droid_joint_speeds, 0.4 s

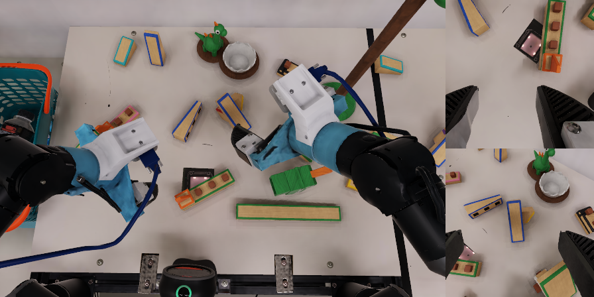R joints 24 73 -58 15 37 -19, 320 -92 198, 55 44 -72, 61 -79 -2, 94. L joints -30 73 -59 -8 64 31, 230 129 144, 19 -26 -95, -82 -57 -2, 56. Camera 117 -22 690, 28 1 -96, 1 -100 0

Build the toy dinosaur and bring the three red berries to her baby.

[0.00, 0.00, 0.00, 0.00, 0.00, -0.01, 0.00, -0.38, 0.12, 0.12, 0.07, -0.18, -0.28, 0.39]
